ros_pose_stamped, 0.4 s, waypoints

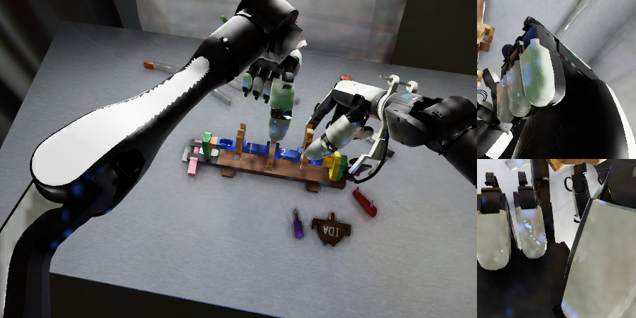R 483 -75 130, -21 88 -43, -87 3 49, 68, tips 37 121 70, 40 29 81, 24 77 -1, 40 74 -13, 55 71 -26. L 502 -1 148, -59 -33 -74, 79 -2 -62, 89, tips 13 -131 84, 17 -18 93, 15 -74 14, 32 -73 3, 49 -72 -7. Camera 152 16 750, 40 6 -92, 14 -99 0
right_pose: {position: {x: 0.4829, y: -0.0748, z: 0.1297}, orientation: {x: -0.488, y: 0.692, z: 0.495, w: 0.195}}
right_gripper: {position: 0.0683}
right_thumb: {thumb_x: 0.0371, thumb_y: 0.1205, thumb_z: 0.0700}
right_index: {index_x: 0.0403, index_y: 0.0289, index_z: 0.0813}
right_middle: {middle_x: 0.0239, middle_y: 0.0770, middle_z: -0.0006}
right_ring: {ring_x: 0.0397, ring_y: 0.0741, ring_z: -0.0133}
right_little: {little_x: 0.0549, little_y: 0.0713, little_z: -0.0260}
left_pose: {position: {x: 0.5017, y: -0.0008, z: 0.1476}, orientation: {x: -0.627, y: -0.691, z: 0.341, w: 0.115}}
left_gripper: {position: 0.0887}
left_thumb: {thumb_x: 0.0134, thumb_y: -0.1311, thumb_z: 0.0839}
left_index: {index_x: 0.0174, index_y: -0.0182, index_z: 0.0934}
left_middle: {middle_x: 0.0155, middle_y: -0.0736, middle_z: 0.0135}
left_ring: {ring_x: 0.0320, ring_y: -0.0734, ring_z: 0.0027}
left_little: {little_x: 0.0491, little_y: -0.0724, little_z: -0.0068}

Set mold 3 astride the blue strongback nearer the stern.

right_pose: {position: {x: 0.4827, y: -0.0747, z: 0.1246}, orientation: {x: -0.486, y: 0.693, z: 0.496, w: 0.193}}
right_gripper: {position: 0.0249}
right_thumb: {thumb_x: 0.0371, thumb_y: 0.1208, thumb_z: 0.0700}
right_index: {index_x: 0.0403, index_y: 0.0288, index_z: 0.0813}
right_ring: {ring_x: 0.0396, ring_y: 0.0741, ring_z: -0.0134}
left_pose: {position: {x: 0.5024, y: 0.0014, z: 0.1470}, orientation: {x: -0.625, y: -0.693, z: 0.341, w: 0.114}}
left_gripper: {position: 0.0940}
left_thumb: {thumb_x: 0.0136, thumb_y: -0.1306, thumb_z: 0.0840}
left_index: {index_x: 0.0175, index_y: -0.0186, index_z: 0.0934}
left_ring: {ring_x: 0.0320, ring_y: -0.0734, ring_z: 0.0028}
